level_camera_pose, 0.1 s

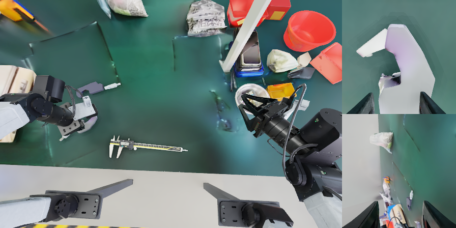R 207 421 172, -49 34 80, 13 94 -32, 43. L -376 581 157, -7 99 8, 53 10 -84, 44. Camera 624, -2 95 31, 100 2 0
R552605293451534580513594468043 L406645289493599508553510416044

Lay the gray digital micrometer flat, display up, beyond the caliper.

R552605293451534580513594468044 L405645289492599508553511416085
